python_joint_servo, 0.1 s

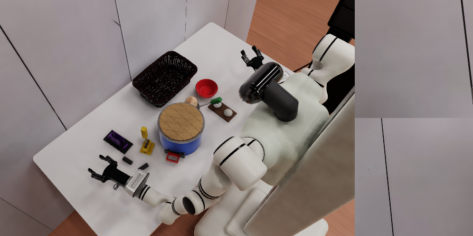R joints 3 120 27 15 -98 -101 5, 332 -401 193, 90 -29 33, -26 -96 -13, 62. L joints -10 -119 -85 -13 154 69 0, 434 414 136, 97 23 6, 24 -96 -11, 62. Camera -96 540 1202, 36 -39 -85, -74 -68 0
right.servo_j([0.047, 2.100, 0.478, 0.263, -1.705, -1.761, 0.094])
right.gripper.move(0.062)
left.servo_j([-0.182, -2.080, -1.477, -0.235, 2.680, 1.208, 0.008])
left.gripper.move(0.062)

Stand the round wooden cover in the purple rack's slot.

right.servo_j([-0.011, 1.986, 0.415, 0.478, -1.750, -1.708, -0.033])
